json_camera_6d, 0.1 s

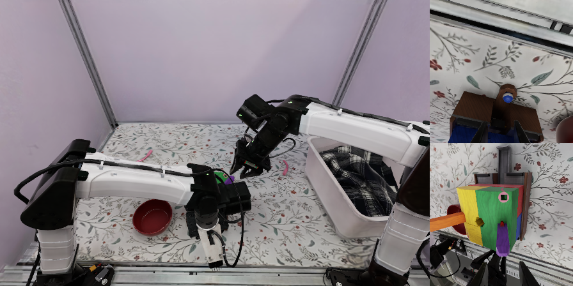R 66 88 598, -45 66 60, 89 41 21, 33. L -20 254 593, 0 64 77, -97 18 -15, 28. Camera 649, -1 -77 -64
{"right": {"position": [0.066, 0.088, 0.598], "rotation": [0.102, -0.625, 0.774, 0.887, 0.410, 0.214], "gripper": 0.033}, "left": {"position": [-0.020, 0.254, 0.593], "rotation": [0.237, 0.746, -0.622, -0.972, 0.180, -0.153], "gripper": 0.028}}

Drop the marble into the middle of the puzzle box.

{"right": {"position": [0.066, 0.088, 0.598], "rotation": [0.103, -0.625, 0.774, 0.887, 0.409, 0.213], "gripper": 0.034}, "left": {"position": [-0.025, 0.256, 0.597], "rotation": [0.239, 0.745, -0.622, -0.971, 0.169, -0.171], "gripper": 0.026}}
